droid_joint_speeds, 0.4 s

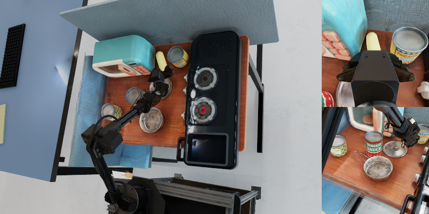R joints -12 41 9 115 29 -129, 474 -34 38, 79 24 -56, 26 -96 -6, 40. Camera 160 -499 892, 17 46 -87, 11 -89 -45

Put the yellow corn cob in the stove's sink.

[0.04, 0.12, -0.13, 0.00, -0.03, 0.02, 0.25]
